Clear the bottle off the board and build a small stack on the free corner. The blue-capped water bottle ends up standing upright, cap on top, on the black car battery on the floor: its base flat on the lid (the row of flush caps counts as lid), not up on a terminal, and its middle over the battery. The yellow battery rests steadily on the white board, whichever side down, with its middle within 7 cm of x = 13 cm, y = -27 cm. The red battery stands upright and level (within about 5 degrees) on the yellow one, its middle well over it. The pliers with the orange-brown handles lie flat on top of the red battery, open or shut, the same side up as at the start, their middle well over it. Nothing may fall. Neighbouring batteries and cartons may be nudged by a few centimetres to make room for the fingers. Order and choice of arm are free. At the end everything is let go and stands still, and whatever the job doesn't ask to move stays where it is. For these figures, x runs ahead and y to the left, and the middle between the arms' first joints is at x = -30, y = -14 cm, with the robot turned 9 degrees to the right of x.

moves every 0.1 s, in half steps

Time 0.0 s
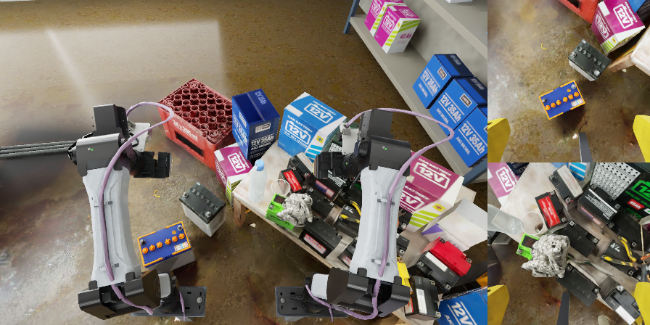C556 R567657349500590544600501498094 L437654348499588548600501500094

L520516508506512495500
L537532515515526490500
L554542522521536485500
L562534529530542485500
L566524538537546484500
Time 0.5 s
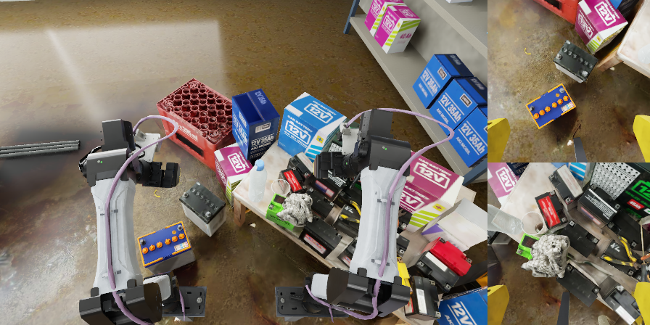C556 R567657349500590544600501498094 L443664349512585551599494488094

L569522543538548483500
L569522543538550483500
L572522544540550482500
L573520542540550482500
L574516539542550481500
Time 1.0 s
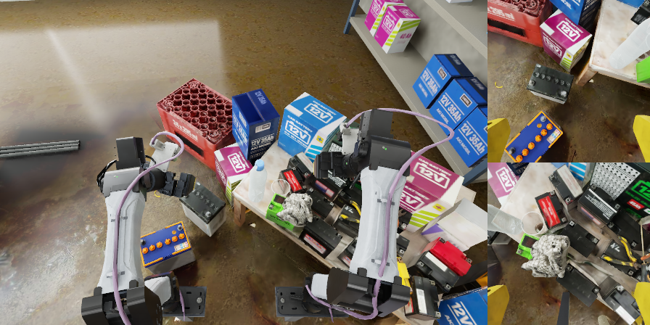C556 R567657349500590544600501498094 L455675354535575556591486462094

L574514539542552481500
L573514537542552481500
L572514535542552481500
L572518535541550479500
L573522533541550479500
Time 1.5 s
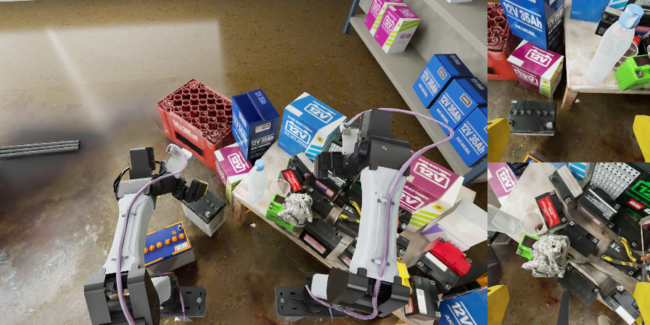C556 R567657349500590544600501498094 L466684359558560555576485437094

L574520532541550479500
L574518530541552479500
L572514531541552479500
L571514529543550478500
L571514525543550478500
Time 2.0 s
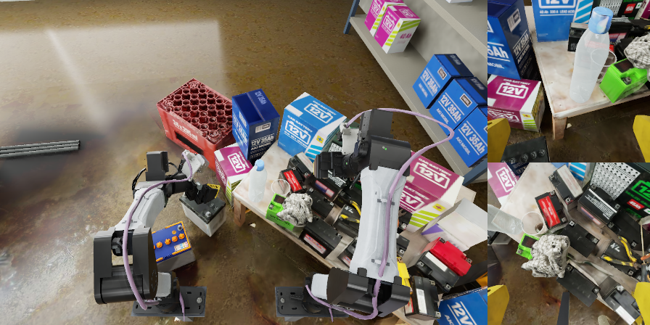C556 R567657349500590544600501498094 L478693364578544545554488417094

L577518524537546479500
L580520524532540479500
L560508517526530485500
L556506517520524486500
L552504518515522486500
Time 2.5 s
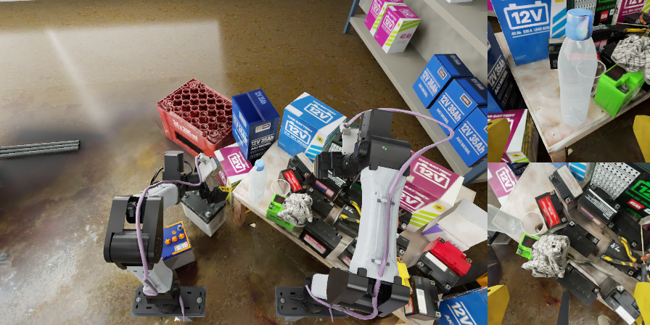C556 R567657349500590544600501498094 L490700369588533534537496407094

L556512518511520486500
L543504514508516489500
L535490516511514490500
L530484519512512489500
L531490518511512490500
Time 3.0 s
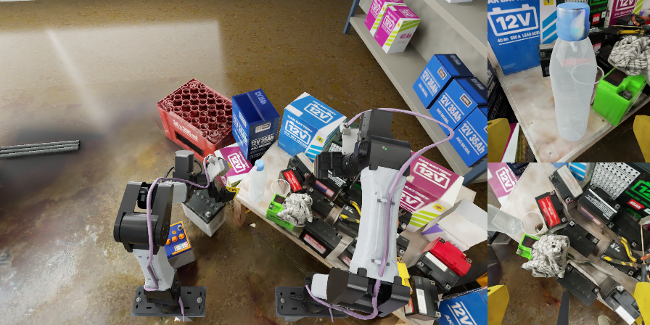C556 R567657349500590544600501498094 L496704371592529528531497405094

L530498511506512490500
L528496511504512491500
L524492512504510491500
L523492511505510493500
L524496508505510493500
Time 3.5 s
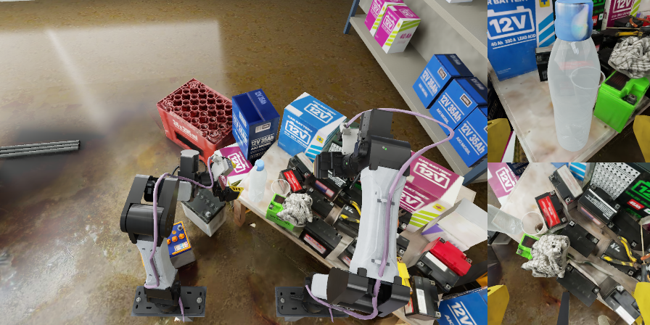C556 R567657349500590544600501498094 L500706373593526526528497404094

L522496507504510494500
L518494504504510494500
L513490503504508494500
L510488502504506494500
L509490500502506495500
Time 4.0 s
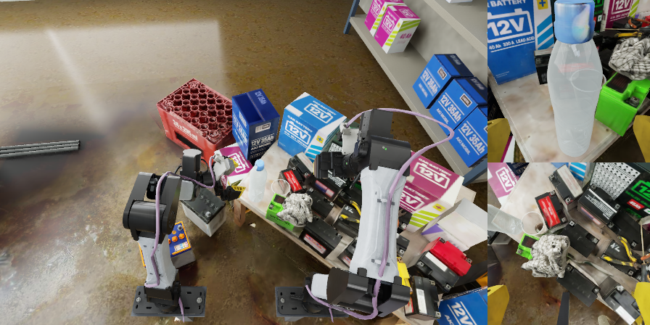C556 R567657349500590544600501498094 L501706374594525525526498404094

L508494498500506496500
L508494498500506496500
L508494498500506496500
L508494498500506496500
L508494498500508496500
L508494498501508497500
L508496498501506497500
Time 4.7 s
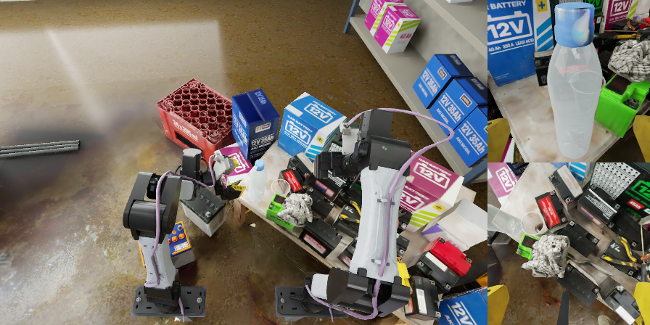C556 R567657349500590544600501498094 L502706374594524524525498403094

L507498496
L507500496
L505500497
L505500497
L505500497
L505500497
L505500497
L505498497
L504498498
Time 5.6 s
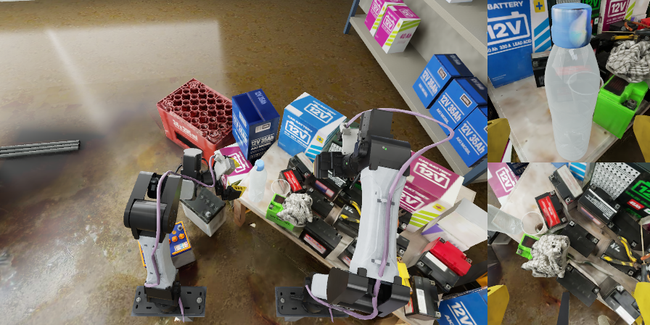C556 R567657349500590544600501498094 L502706373594524523524497403094

hold
hold
hold
L516504505
L531508509
L545512513
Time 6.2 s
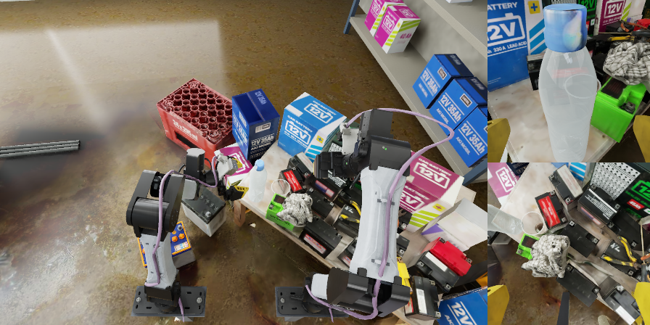C556 R567657349500590544600501498094 L506707373595523520521497402094

L547512517502496499500
L528506519504492500500
L523502522504490500500
L519500524504490500500
L521502523503490501500
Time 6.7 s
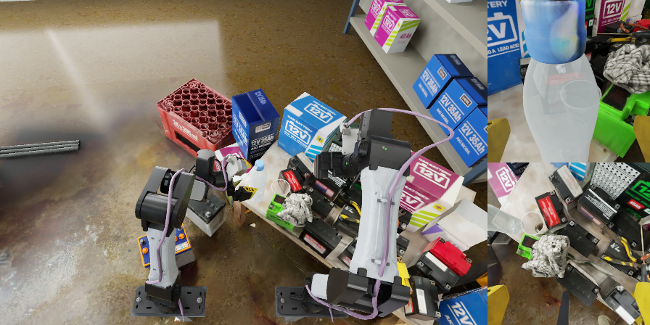C556 R567657349500590544600501498094 L513709374596523519520497402094

L514502520503492501500
L512502519503492501500
L510500520503492501500
L514502518501492502500
L514502515501492502500
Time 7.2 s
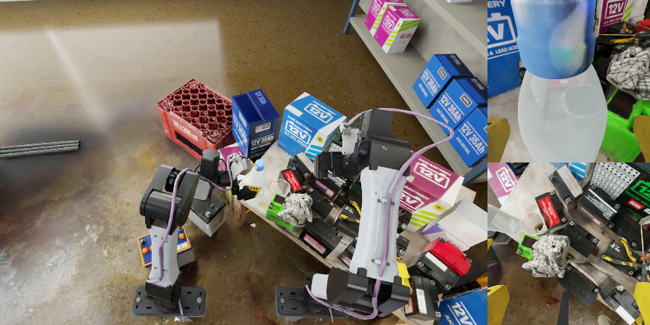C556 R567657349500590544600501498094 L516709375596523519520497402094

L514504515501492502500
L508504516503492501500
L504502516503492501500
L498500514503492501500
L498498514503492501500
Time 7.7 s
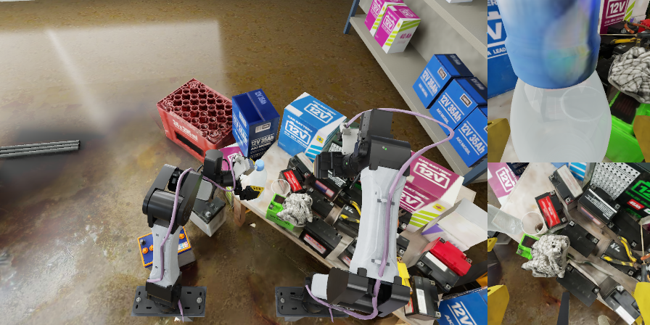C556 R567657349500590544600501498094 L518710376595523520521497402094

L497498513503494501500
L497498513503494501500
L497500513503494501500
L496500511503494501500
L496500511501494502500
L496500511501494502500
L496500511501494502500
L496502511501494502500
L496502509501494502500
L497502508501494502500
L497502508
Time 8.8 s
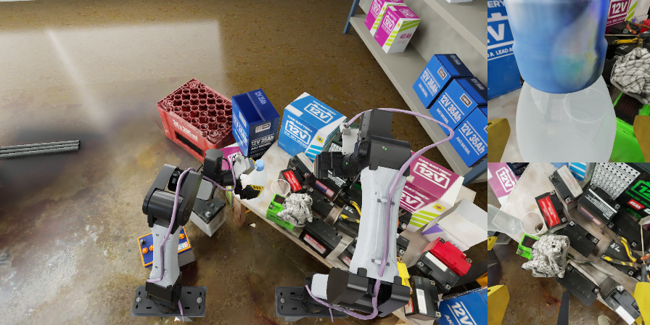C556 R567657349500590544600501498094 L518709376595523520522498402094

L497502508
L496502506
L498502505
L498502505
L498500505
L498502505
L498502505
L498500505
L498500505
L499500503500498500460
L500500500500500500460
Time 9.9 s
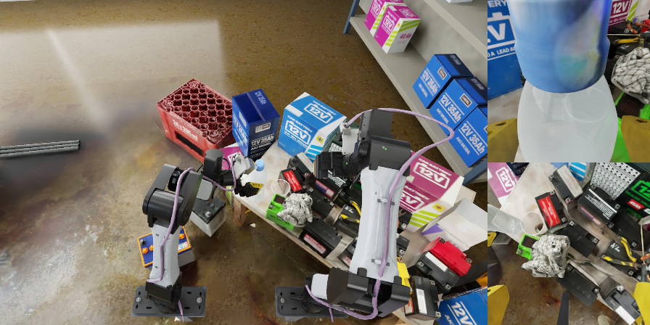C556 R567657349500590544600501498094 L518709377595523521522498402067

L500498500500500500464
L500500500500500500481
L500500500500500500484
L500500500500500500486
L504484503507502496486
L505470504512504494486
L505470504512504494490
L505470504512504494490
L505470504512504494490
L505470504512504494490
L505470504512504494490
L505472504512504494490
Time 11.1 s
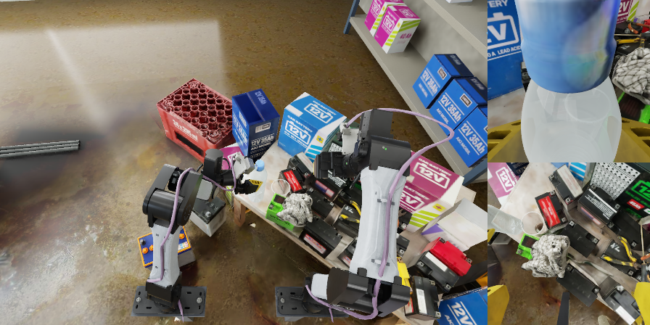C556 R567657349500590544600501498094 L518709377595523521522498403055

L505472504512504494490
L505472504512504496490
L505472504512502496490
L503472505512502496490
L503472505512502496490
L505472504512502496490
L505472504512502496490
L506444508522506491490
L510416511531508486490
L511380508531508486490
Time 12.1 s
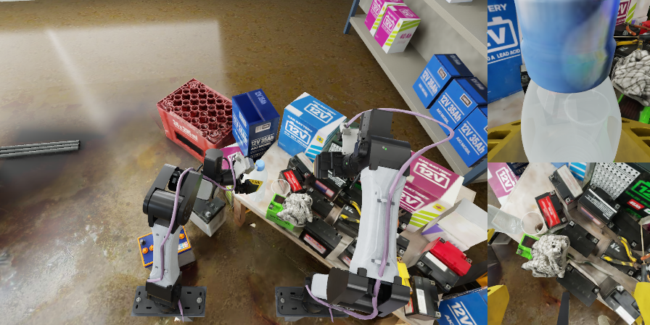C556 R567657349500590544600501498094 L519708377596521520521499402055

L508350507530506489490
L490322507527492491490
L489342505524492490490
L475342508522480491490
L451398518515474495490
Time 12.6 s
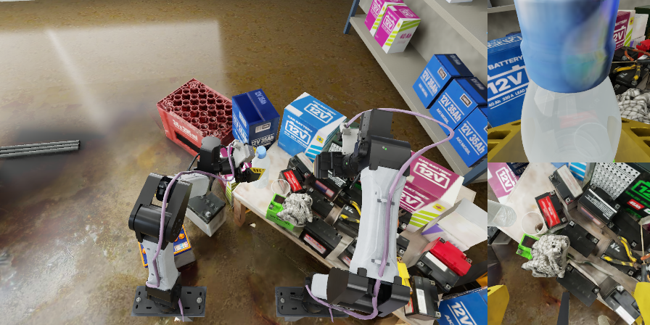C556 R567657349500590544600501498094 L518687377596515523522507403055

L425438525508468498490
L403464529508466498490
L420478523507472501490
L424480518509474500490
L425472516513476500490
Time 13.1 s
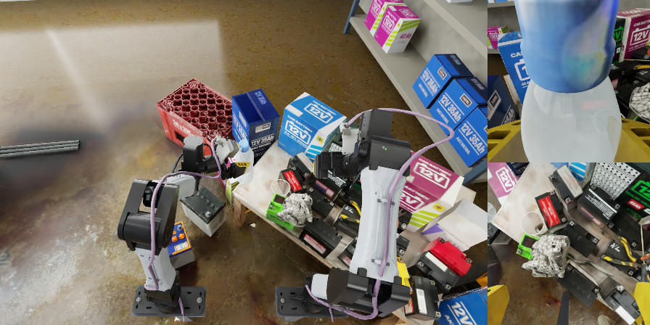C556 R567657349500590544600501498094 L504687381592516537537503407055

L413470515516476501490
L430462513518480500490
L427460515521480501490
L428462512521482501490
L416466511521480503490
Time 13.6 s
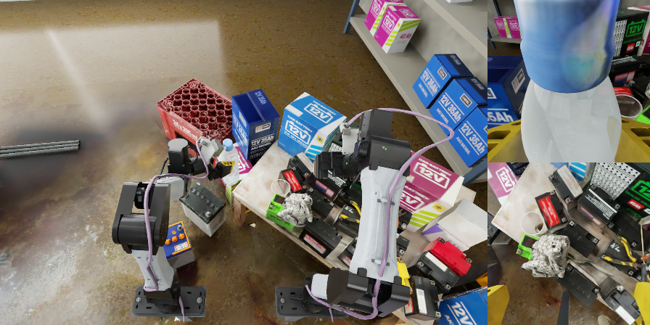C556 R567657349500590544600501498094 L490691385586518547548500412055

L433462509523484502490
L433470509524482503490
L435478509524482503490
L422490510522478504490
L437486509522482504490
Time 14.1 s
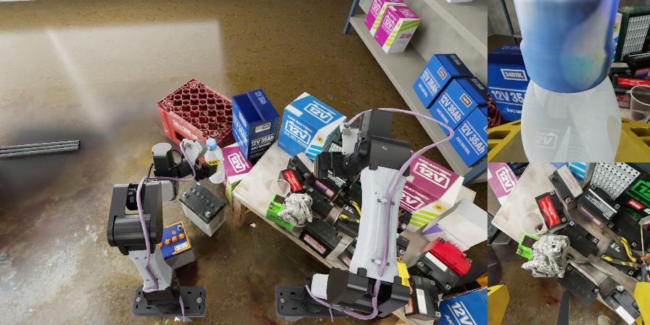C556 R567657349500590544600501498094 L477693387580517558559502419055

L437502514521480505490
L443520516518482504490
L438536516516480505490
L437550514513482504490
L442552514514488506490
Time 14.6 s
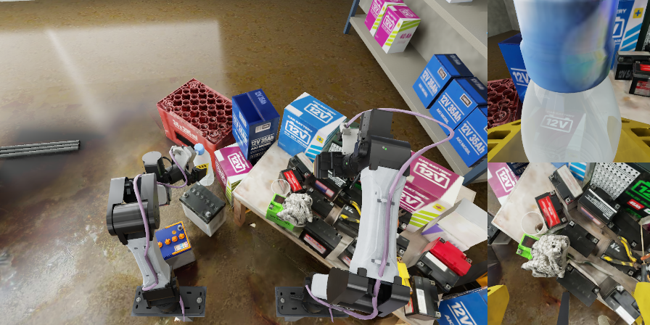C556 R567657349500590544600501498094 L466703389574518565566501425055

L456536511517492507490
L468536507519496506490
L478538505522500507490
L481536503522502507490
L486544503519502506490
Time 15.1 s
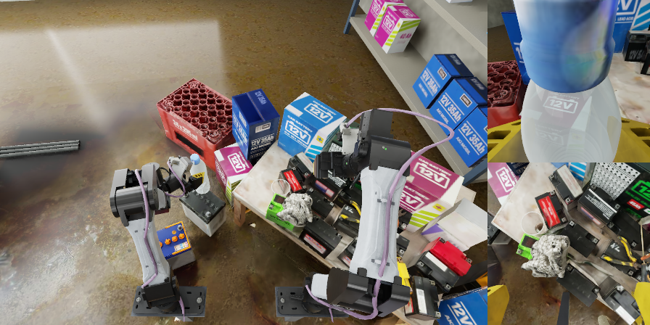C556 R567657349500590544600501498094 L462719389572519567568499427055

L487544505519502506490
L488532508522502507490
L490536507522500507490
L490534507522500509490
L490532507522500507490
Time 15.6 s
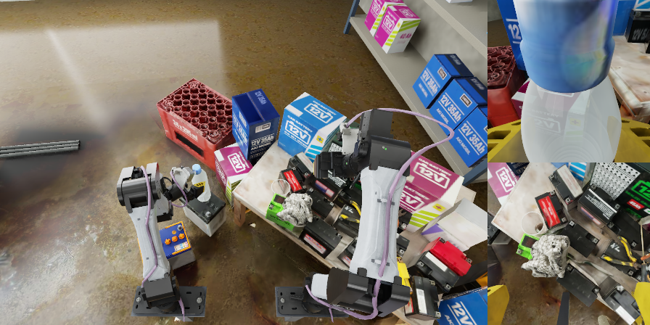C556 R567657349500590544600501498094 L462735389572520566568498426055

L490512507522500507490
L489504505521500505490
L489498505521500505490
L490496507519500506490
L489500501512498505490
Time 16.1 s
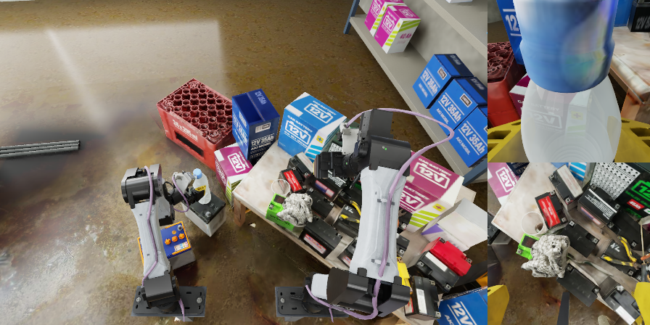C556 R567657349500590544600501498094 L462741389572519566567500426055

L490500498506498504490
L488500499505496504490
L489500501505496504490
L487502500502496504490
L487508500497494504490
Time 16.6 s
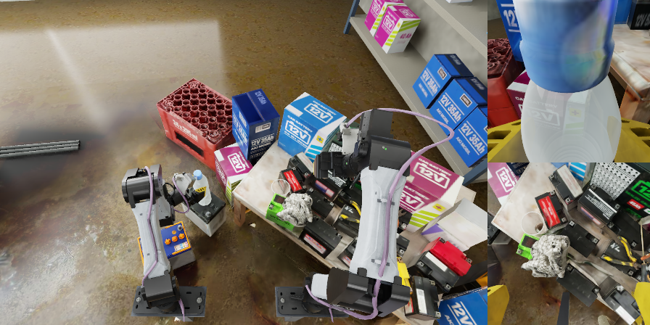C556 R567657349500590544600501498094 L462743388573520566567499426055

L486512498495494503490
L486512498495492503490
L486510498495492503490
L486510498496492505490
L486510498495492503490
L486510498495492503490
L486510498495492503490
L486510498495492503490
L486510498495492503490
L486510498495492503490
L487510497495494503490
L487510497495494503490
L487510497496494502490
L490510498495494503490
L490510498495494503490
L490510498495494503490
L490510498496494502490
L490510498495494503490
L490510498495494503490
L492510497496494502490
L492510497495494503490
L490510498495494503490
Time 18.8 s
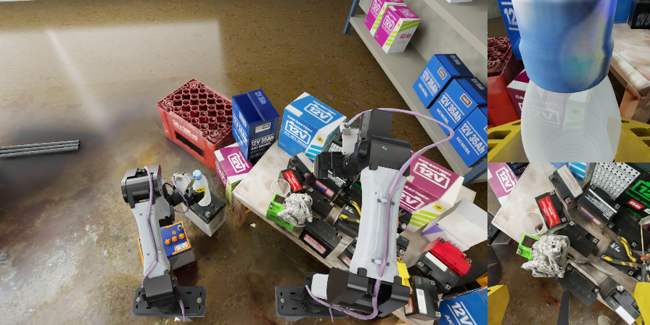C556 R567657349500590544600501498094 L461743388572520566568498426055

L495508498498498501540
L500506500500500500540
L502506499500500500526
L508508498
L508512494
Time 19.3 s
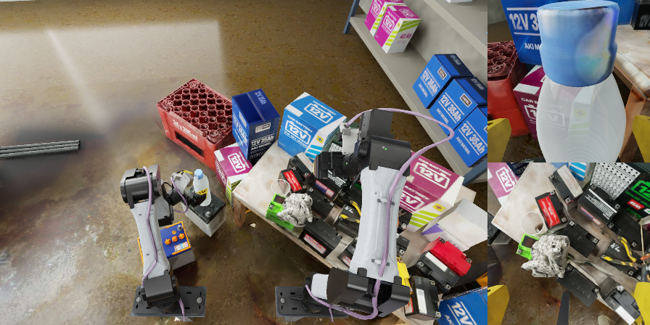C556 R567657349500590544600501498094 L460742389572519567568501427093

L510514493493502499500
L510514493492502497500
L510516493492502497500
L510516493492502497500
L510516493492502497500
L510516493492502497500
L510516493492502497500
L510516493492502497500
L509516491492502497500
L507516492492502497500
L505514493492500497500
R524510486502500499473 L493506481491500500500
R547520469503500496473 L481496472489500501500
R565526456504500495486 L472488463488502504500
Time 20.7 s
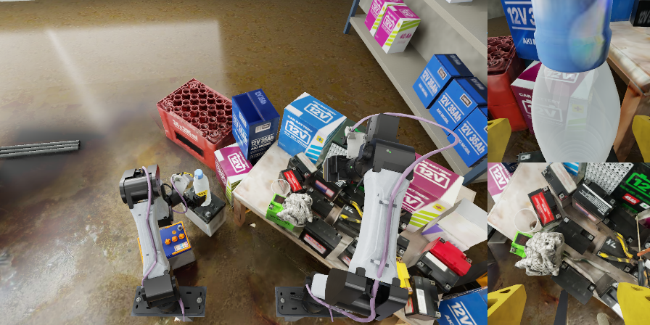C556 R572660346502591542600501495068 L459743387571521567569499427093

R566522453505496493500 L463470463490502507500
R561518458503490492500 L466462464493504508500
R561520460500488491500 L472466458492506506500
R560524458496488493500 L476462454487506505500
R559528457495488494500 L479454450482506505500
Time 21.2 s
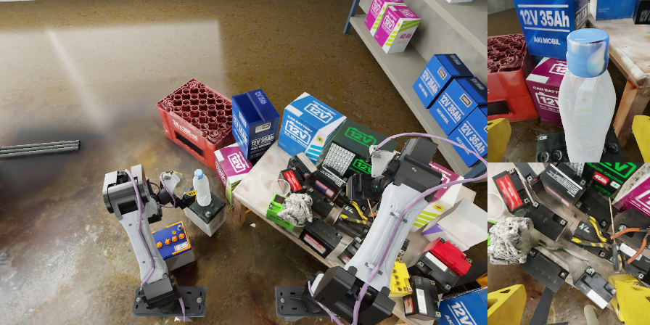C556 R588665336507591540600496492068 L450734383568527568570502428093

R556528456494488492500 L479440450482506505500
R553532455490488494500 L483432453483506506500
R555536454488488495500 L487436448478506505500
R557538453487490496500 L490438449475506504500
R536530468490490498500 L496460462479506499500
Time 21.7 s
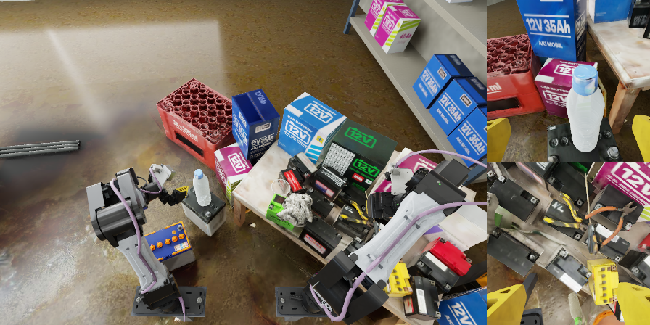C556 R601671326511593534599491492068 L444717378567535566569505428093

R532532466487490500500 L494458462480504501500
R535534459485492501500 L493454459477502503500
R548544444480496501500 L486434460478502505500
R534538456483496502500 L487442471485500505500
R530538453480494506500 L498470474487502500500
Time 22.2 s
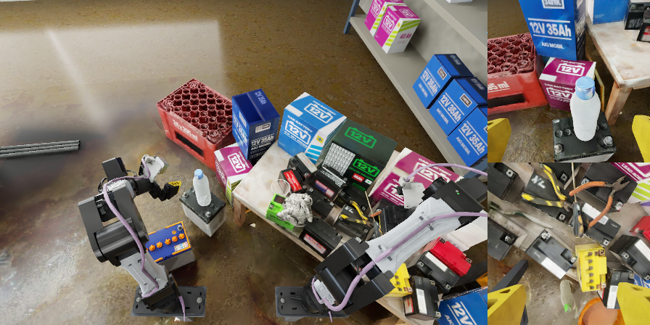C556 R609676318512596526599490494068 L441705376565542563568505427093

R529540447479494506500 L509504473484502495500
R538548434475498508500 L509512478486500494500
R536554426474498511500 L504508487491500496500
R530556426473496514500 L504504489494500496500
R527558426474494515500 L504504489494500496500
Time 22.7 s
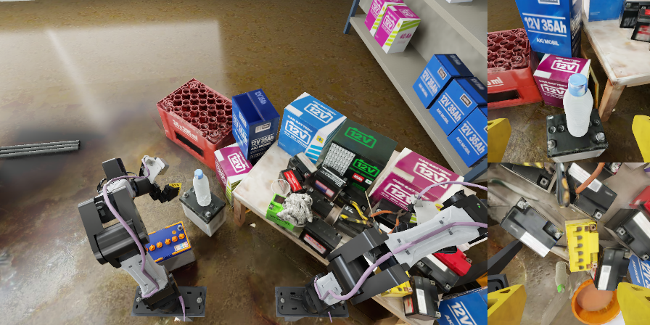C556 R618684306508599513600493493068 L442706374566544561568501426093

R523564430474494515500 L502504490494500496500
R518570435476494514500 L502504490495500498500
R514574439478494514500 L502504490
R512578449483494511500 L502502490
R511584456488494508500 L502502490494500496500
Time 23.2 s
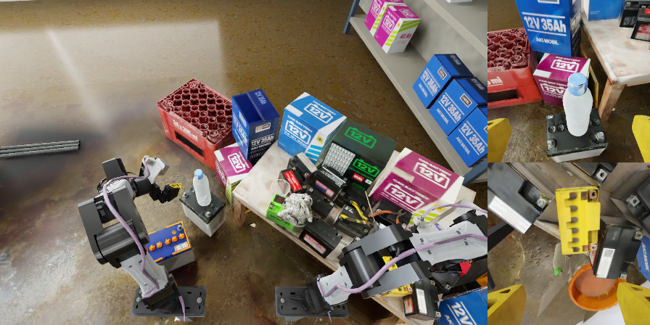C556 R623698295501600501600499495068 L442706374566544561568501426093

R505562470494496505500 L503502492494500496500
R502560481497496504500 L503502492
R500556487 L501500493
R495562487 L501500493
R495546489 L501500493
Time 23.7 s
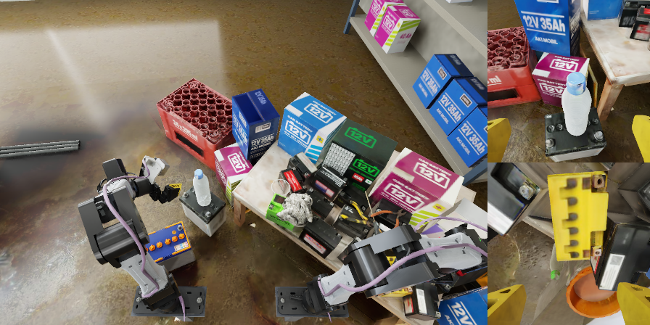C556 R624709292501600499600499496068 L442706373566544561568500426093

R496538493 L501500493
R495534494 L501500493
R489538492498498505500 L500500496
R485536492497500508500
R486532494497500508500
